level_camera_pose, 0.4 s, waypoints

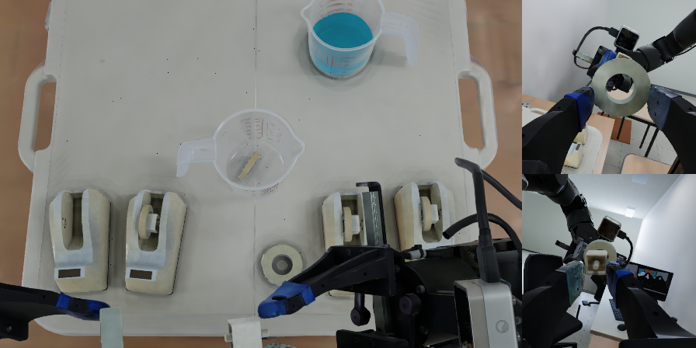R -4 385 18, -85 -48 -19, -8 -23 97, 17. L -104 386 7, 96 -18 20, 16 -19 -97, 43. Camera 733, -3 96 29, 100 3 0
R499596255415452481492477597017 L474596252596482520516481403043

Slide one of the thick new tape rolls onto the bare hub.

R492595254415451481492476597000 L479593251594474520515479403000
